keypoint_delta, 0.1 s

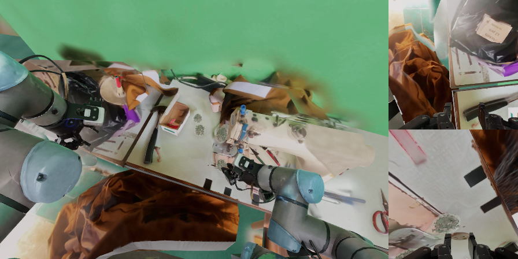R 127 688 236, -53 74 42, -77 -22 -59, 27. L -318 493 270, -1 99 17, 42 -15 90, 40. Camera 756, 0 86 51, 100 0 0

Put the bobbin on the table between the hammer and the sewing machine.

R426494497494491501533505535 L500500500498501496502499504
